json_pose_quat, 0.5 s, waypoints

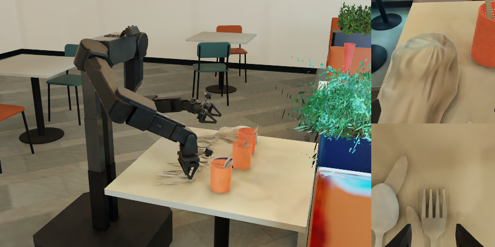R 467 -250 34, 1 1 -100, 64 -77 0, 38. L 440 251 117, 92 5 -38, 4 -100 -2, 99. Camera 1003 -1722 833, -33 88 -34, 94 35 0
{"right": {"position": [0.467, -0.250, 0.034], "rotation": [0.002, -0.940, -0.341, -0.007], "gripper": 0.038}, "left": {"position": [0.440, 0.251, 0.117], "rotation": [0.022, -0.830, -0.011, -0.556], "gripper": 0.099}}

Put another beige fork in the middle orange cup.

{"right": {"position": [0.465, -0.253, 0.013], "rotation": [-0.002, -0.943, -0.334, -0.002], "gripper": 0.039}}
